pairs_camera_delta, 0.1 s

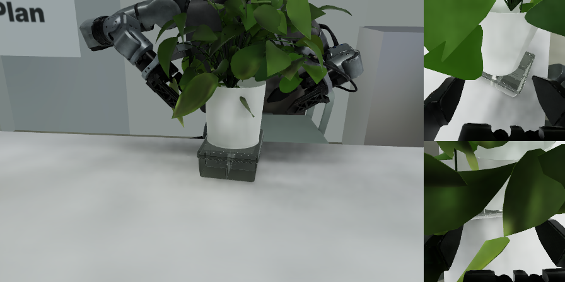R -48 -80 748, 71 71 3, -29 33 -90, 82. L 143 -77 754, -87 49 -8, -28 -35 90, 82. Camera 327, 1 -93 -36

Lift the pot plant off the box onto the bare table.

R: position x=+24 y=+2 z=-3 rotation rx=+1.3 ry=+0.0 rz=+0.3 | L: position x=-24 y=+0 z=-8 rotation rx=+0.4 ry=+0.3 rz=+0.2
